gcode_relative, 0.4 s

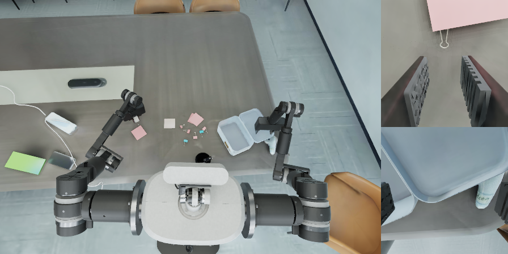R 489 -422 150, 2 0 -100, 0 -100 0, 80. L 596 361 56, 1 0 -100, -50 87 0, 26. Camera -109 20 1345, 46 -1 -89, 2 -100 2

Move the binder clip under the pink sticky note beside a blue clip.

T2 G91 G1 X-0.3 Y-1.8 Z-3.7 A0.0 B0.0 C-0.1 S24.2
